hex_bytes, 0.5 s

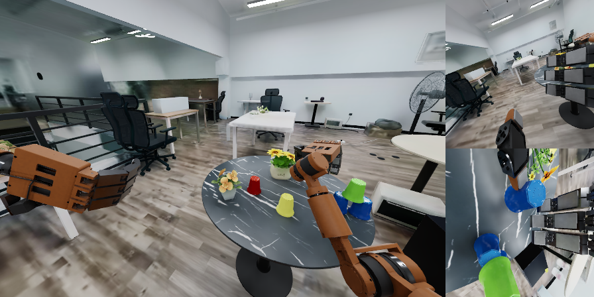R 463 403 684, 0 100 0, -99 0 16, 40, tips -133 -51 133, -151 -108 129, -114 -125 127, -92 -151 115. L -401 273 420, -26 19 94, 90 -29 31, 87, tips -133 50 136, -179 148 125, -153 175 125, -127 201 113. Base. Camera 515, 0 38 92, 100 1 0

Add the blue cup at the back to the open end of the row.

8097FF68C7F680B803A9B800800800800800800800800800800800800800800800800800800497800800800800800800800800800800800800800800800
